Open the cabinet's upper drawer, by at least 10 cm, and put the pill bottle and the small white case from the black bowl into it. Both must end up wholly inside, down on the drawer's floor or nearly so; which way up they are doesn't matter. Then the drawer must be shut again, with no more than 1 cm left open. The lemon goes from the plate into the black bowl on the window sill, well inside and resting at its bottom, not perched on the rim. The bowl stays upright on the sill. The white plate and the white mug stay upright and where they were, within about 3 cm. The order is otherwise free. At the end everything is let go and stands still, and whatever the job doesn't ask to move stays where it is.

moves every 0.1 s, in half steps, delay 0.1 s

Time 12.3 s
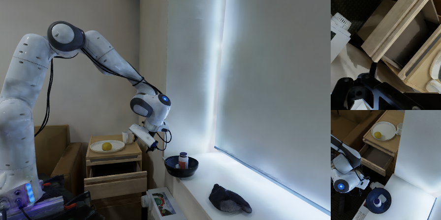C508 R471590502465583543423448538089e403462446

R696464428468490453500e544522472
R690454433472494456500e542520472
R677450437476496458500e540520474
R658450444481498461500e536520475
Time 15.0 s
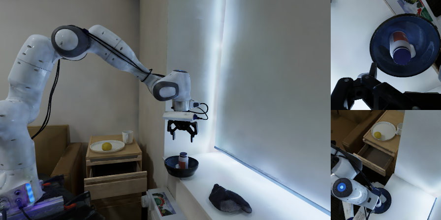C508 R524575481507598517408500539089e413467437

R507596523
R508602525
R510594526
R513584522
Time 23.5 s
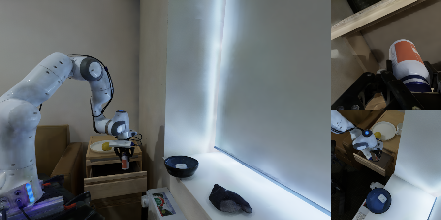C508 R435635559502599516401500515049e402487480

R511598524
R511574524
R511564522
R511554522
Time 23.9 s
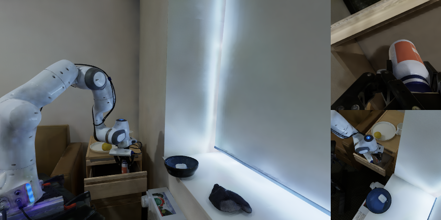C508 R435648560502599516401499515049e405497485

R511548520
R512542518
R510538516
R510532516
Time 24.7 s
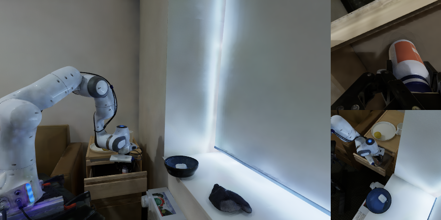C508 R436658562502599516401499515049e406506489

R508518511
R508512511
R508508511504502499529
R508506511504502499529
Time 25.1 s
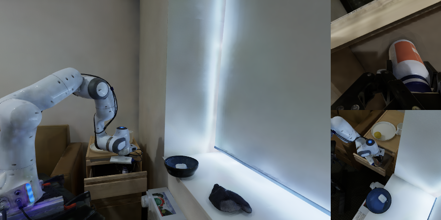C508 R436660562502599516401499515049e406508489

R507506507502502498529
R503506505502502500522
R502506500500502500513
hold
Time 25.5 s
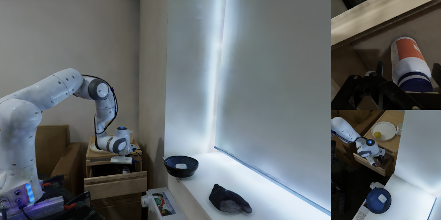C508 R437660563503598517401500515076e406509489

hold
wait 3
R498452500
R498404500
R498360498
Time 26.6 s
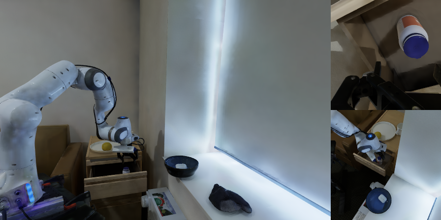C508 R440641568506598520401503516079e404495485

R517370426495498507500
R535368414495494507500
R544390405497490508500
R544414403497488508500
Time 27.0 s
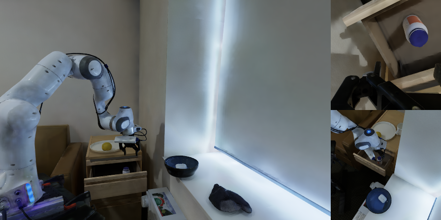C508 R446624563506598520401503517079e403483477

R537434412497488508500
R532446418499488508500
R531448424499486506500
R529450427499486506500
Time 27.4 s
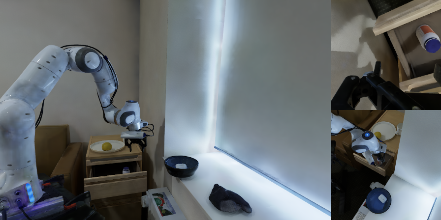C508 R458615552505598520401502515079e407476467

R531448428499486506500
R533446428499486506500
R532446430499488506500
R535448428501488506500
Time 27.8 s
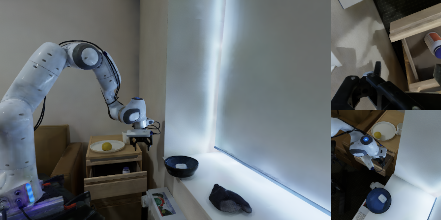C508 R467609544505598520401503512079e409473460

R537450429501486506500
R534454430501486506500
R536456431501486506500
R540458435501486506500
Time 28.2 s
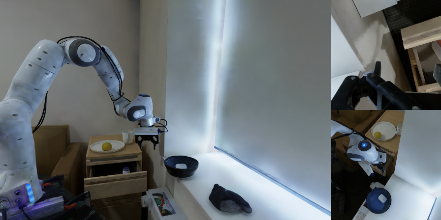C508 R477604534504598521400502509079e410471454

R539460439501486506500
R545464442503486507500
R547468442503486507500
R546472446503486507500
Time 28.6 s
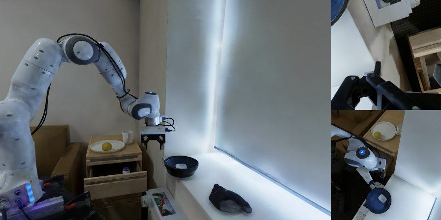C508 R487600524504598520400502506079e412470449

R550476447503486507500
R552480449505486507500
R551486453505486507500
R555494453507486507500
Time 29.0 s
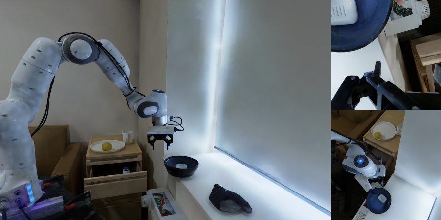C508 R497597515503598520400503503079e414470444

R559500454507486507500
R559502458507486507500
R561502458507486507500
R561502458507486507500
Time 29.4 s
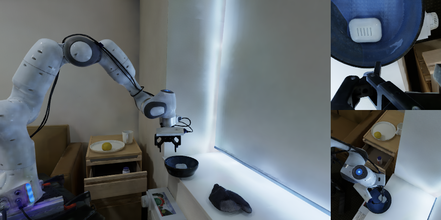C508 R507597505502598520400502501079e418473441

R558500462507486505500
R542500476507488505500
R535500481507488505500
R526498486507488505500
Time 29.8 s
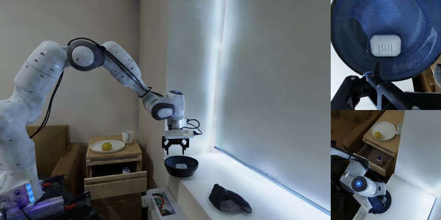C508 R516598498502598521400502498079e423476438

R524498485507488505500
R522496487507488505500
R518496488507490505500
R513496492507490505500
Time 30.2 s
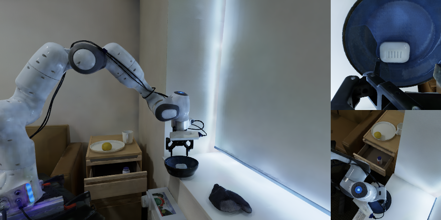C508 R521599495501598522400502496079e425479437

R509496493505490507500
R509494495505490507500
R509494495505490505500
R509494495505490505500
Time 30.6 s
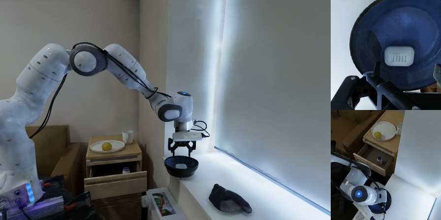C508 R524599493501598522400502496079e427480436

R503496496505492505500
R498496500505492505500
R496494501505492505500
R493494503505492505500
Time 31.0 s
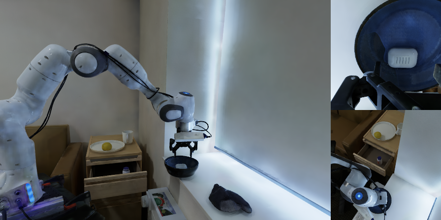C508 R525599492500598522400501496079e427481435

R493494503505492505500
R493494503506492503500
R495496503504494503500
R495498503
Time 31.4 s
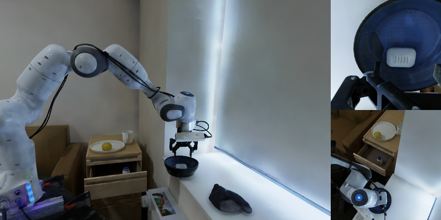C508 R525598492498597523400500493079e428481435

R497498506
R497498506
hold
hold
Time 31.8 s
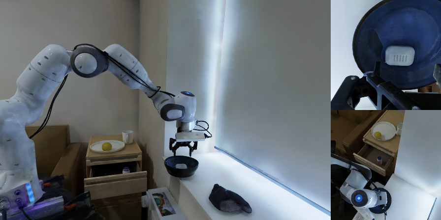C508 R524598493497597524400500491079e428481435

hold
hold
R501528510
R503556523
R504578531
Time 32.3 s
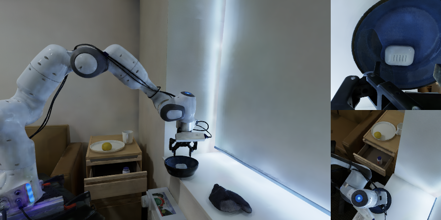C508 R524599493497597524400499491079e428482435

R509584534
R512582530
R515570524499500494500
R516558518497500493500
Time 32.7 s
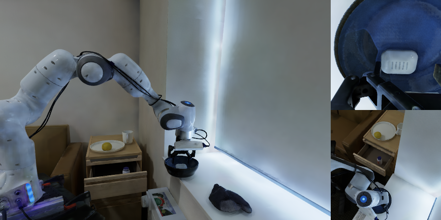C508 R522611497494596526400497491079e432488437

R516544512497500493500
R517534509495500491500
R516520504495500491500
R514512500495500491500
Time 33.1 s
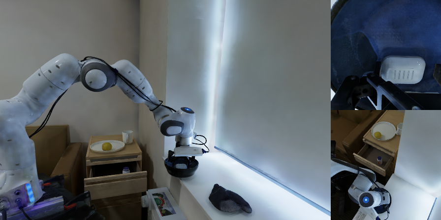C508 R522617499494596527400497491079e434493438

R512506498495500493500
R511504496495500493500
R509504495495500493500
R507504495495500493500
R507504495495500493460
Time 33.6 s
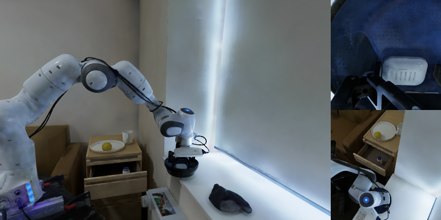C508 R523618500495596527400497491079e435493438

R507506495495500493460
R507506495495500493460
R507506495495500493460
R505506495495500493460
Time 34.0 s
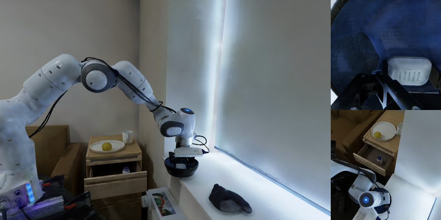C508 R523618500495596527400498492060e435494438

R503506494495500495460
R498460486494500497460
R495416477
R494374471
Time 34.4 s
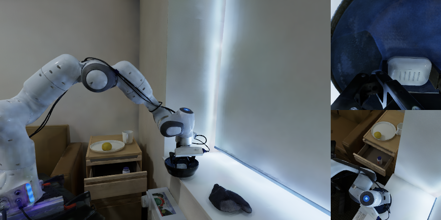C508 R525617500498597526400500490060e434492439

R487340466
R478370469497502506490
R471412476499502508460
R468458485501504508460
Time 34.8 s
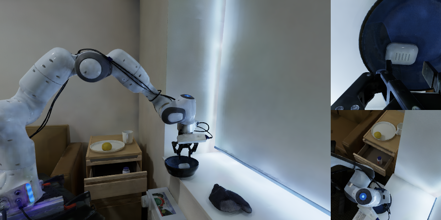C508 R528600497501597524401503490045e430485437

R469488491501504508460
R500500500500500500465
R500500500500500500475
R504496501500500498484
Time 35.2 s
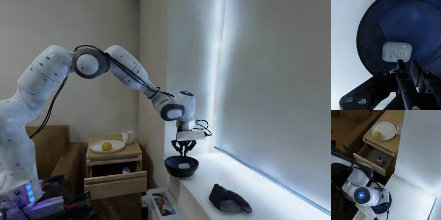C508 R526598495500597523401503490011e428482437

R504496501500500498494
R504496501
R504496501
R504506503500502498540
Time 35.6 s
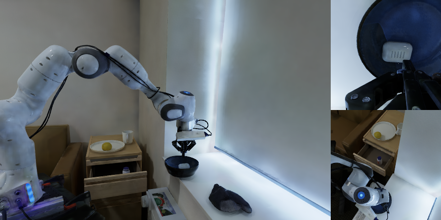C508 R526598495500597523401503490000e428482437

R503518505502504498540
R503528507502504498540
R503534508502506498540
R504538511502508498540
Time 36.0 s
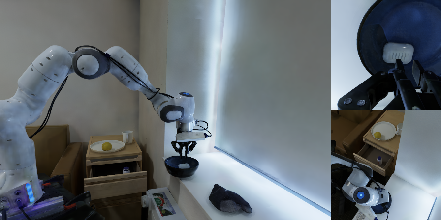C508 R526600496502597524401504490025e428483437

R504538513502508498540
R504536513502508498540
R504536513502508498540
R504536513502508498532
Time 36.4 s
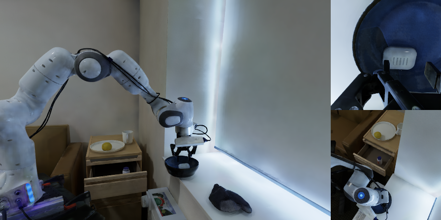C508 R526605496503597525400505493061e430485437

R504536513502508498523
R504534511502506498515
R505532509502506500506
R503530507
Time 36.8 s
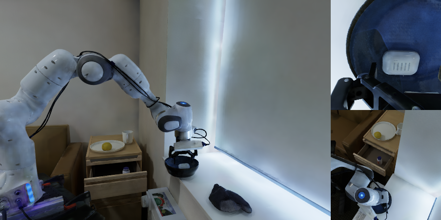C508 R526611498505597525400506495089e431488438

R501528506
R503520507
R501518508
R499516508
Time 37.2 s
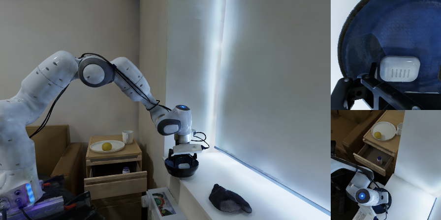C508 R526614498504597526400506496089e433489438

R499514506500502502500
R497512506
R495512505499502504500
R495510505499502506491
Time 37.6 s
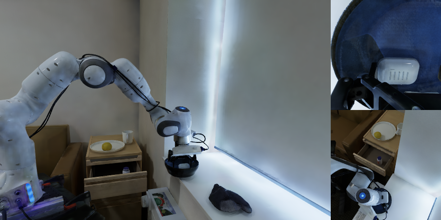C508 R525616498504597526400505496089e433490438

R495510503499500508491
R495508503501500508487
R495506503501500510494
R499504504501500508495
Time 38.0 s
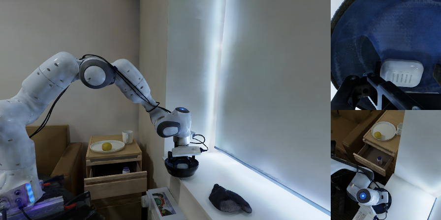C508 R524617498503597525400504495075e433491438

R501502504501500506500
R505502505
R505502505
R505502505
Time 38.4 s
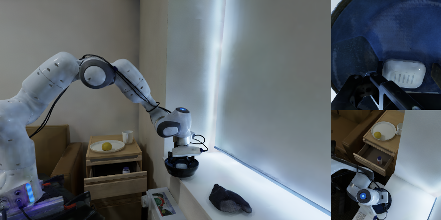C508 R523617498502597525400503495073e433491438

R505502505
R505500505
R503500505
hold
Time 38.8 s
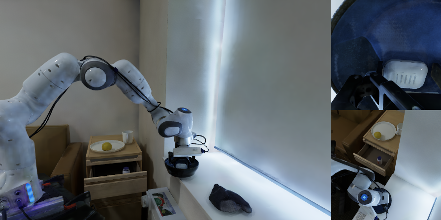C508 R524618498500597525400501495073e434492439

hold
hold
hold
hold
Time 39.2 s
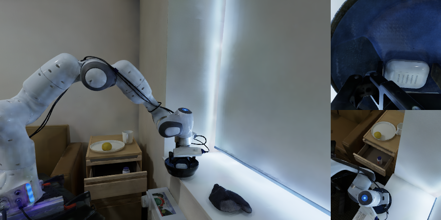C508 R524618499500597526400501496073e434492439

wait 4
R500498502498502500500
R501498508498504500500
R501498508
R501500504
R502500500498506500460
R503502496498506500460
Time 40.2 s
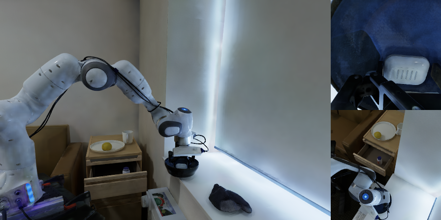C508 R524618500500597526400501495071e434492439

R503500496498506500460
R503500496498506500460
R503500496498504500460
R503500496498502500460
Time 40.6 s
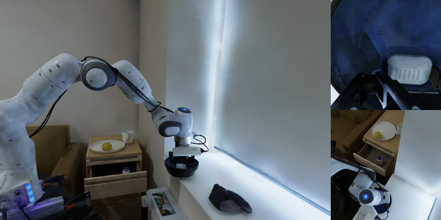C508 R524618500500597526400501497060e434492440

R501482494
R501464492
R498430488
R492398485
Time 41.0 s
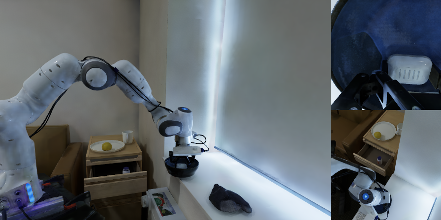C508 R525616500501597525400501498060e433491440

R485376480
R477366474
R473402476
R468442481
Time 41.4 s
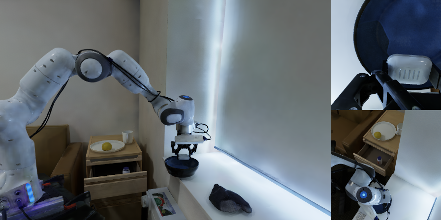C508 R527601499502597525400502498060e429485439

R469478487
R471498492
R475502494
R479498495
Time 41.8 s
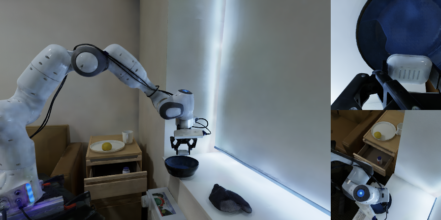C508 R525596497501597524400502498060e427481438

R484492498
R490490499
R494490501
R496494501
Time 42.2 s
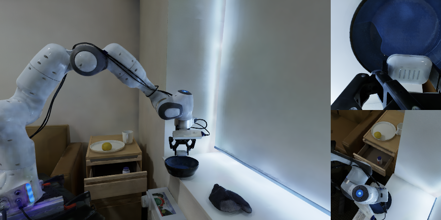C508 R524596496500597525400500498060e426480437

hold
hold
R502504500
R504502501
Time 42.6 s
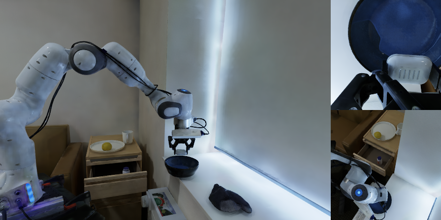C508 R523595497500597525400500498060e426479436

R504502501
R504502501
R504502501
R504502501
R504502501
R504502501
R481502519
R456502536498496500490
R436500549
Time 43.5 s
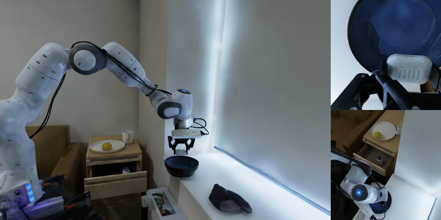C508 R522596497499597525400500497060e425479437

R423496558496496497490
R415492556496498497490
R416490550496500497490
R414490548496500497490
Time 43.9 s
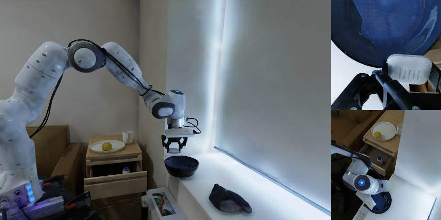C508 R512597506498597525400500492060e423476439

R414490546494500497490
R419492545
R417494544494502497490
R415496544
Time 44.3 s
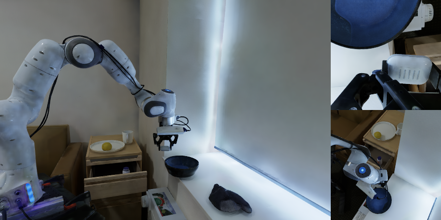C508 R500596515497597524401500489060e418472442

R417498541494502497490
R416500538494500497490
R416502538495500495490
R420504535495500495490
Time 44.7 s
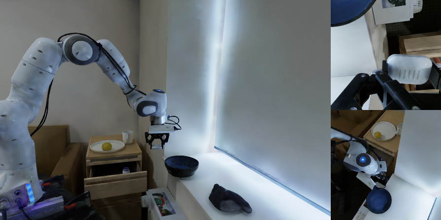C508 R488597522496597523401499486060e414470445

R416508534495500495490
R416510532495500495490
R419512531495500495490
R419516529495500495490
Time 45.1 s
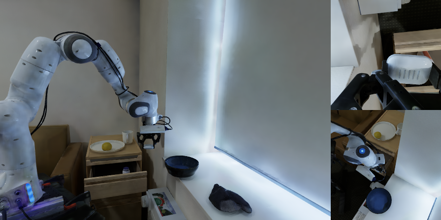C508 R475600529495597522401499483060e410468448

R417518528495500495490
R420518525495500493490
R420520525495498493490
R418520524495498493490
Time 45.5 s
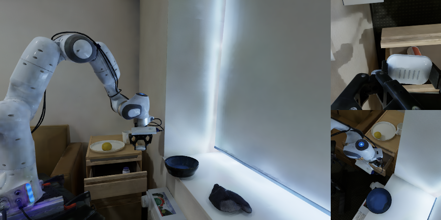C508 R463604534494598521402498481060e408467451

R420520525495498495490
R419520527497500495490
R419522527497500493490
R421522527497500493490
